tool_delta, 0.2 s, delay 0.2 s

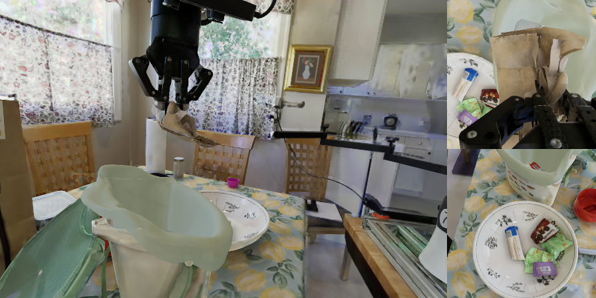R -84 37 390, 0 100 -2, -85 -1 -52, 19. Camera 408, 2 21 98, 100 -8 0

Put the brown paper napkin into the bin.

R510530557501498501481
